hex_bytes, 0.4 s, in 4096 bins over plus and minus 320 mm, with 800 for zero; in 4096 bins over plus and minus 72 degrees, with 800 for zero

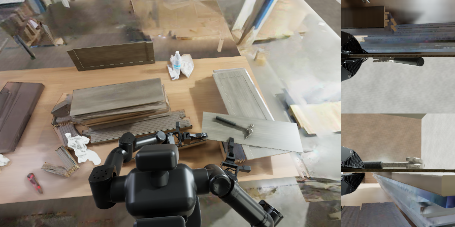R 384 1144 541, 25 0 97, 1 100 0, 7. L 214 1143 570, 99 0 11, 0 -100 -1, 8. Camera 1289, -2 83 55, 100 2 0

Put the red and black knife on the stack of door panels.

8027FF8008057FD808B717FD8008007FC8017F5B6B
